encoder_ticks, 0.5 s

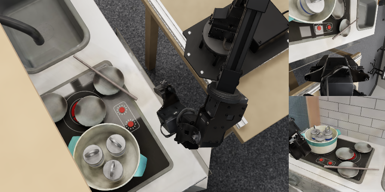R joints 40 2 41 -30 80 59, 178 50 90, -3 -68 -73, -7 -73 68, 37. Camera 316 189 704, -17 -26 -95, -84 54 0
2504,2075,2514,1704,2959,2719,37

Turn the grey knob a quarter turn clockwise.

2753,2244,2452,1727,3135,2869,33
